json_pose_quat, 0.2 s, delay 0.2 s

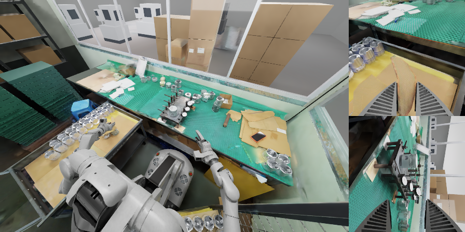R 519 -161 428, 70 66 -26, 19 18 96, 66. L 319 710 251, 61 51 -60, 57 -82 -12, 34. Camera 65 -213 1157, 56 32 -76, 49 -87 0
{"right": {"position": [0.519, -0.161, 0.428], "rotation": [0.239, 0.316, 0.730, 0.557], "gripper": 0.066}, "left": {"position": [0.319, 0.710, 0.251], "rotation": [0.184, -0.862, -0.242, -0.407], "gripper": 0.034}}

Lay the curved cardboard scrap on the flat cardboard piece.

{"right": {"rotation": [0.238, 0.317, 0.730, 0.557], "gripper": 0.067}, "left": {"position": [0.287, 0.783, 0.189], "rotation": [0.180, -0.837, -0.349, -0.382], "gripper": 0.022}}
